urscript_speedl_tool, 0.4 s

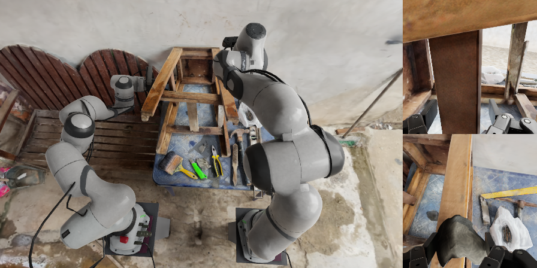R 136 839 678, -10 96 28, 99 6 14, 67. L -163 1061 760, 98 21 3, 6 -11 -99, 73. Camera 1244, -1 92 40, 100 1 0

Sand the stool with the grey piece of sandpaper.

speedl(in_tool([-0.094, 0.056, -0.049, 0.05, 0.02, -0.14]), a=5) # right
rq_move(176) # right
speedl(in_tool([-0.002, -0.001, -0.002, 0.01, 0.00, 0.00]), a=5) # left
rq_move(0) # left
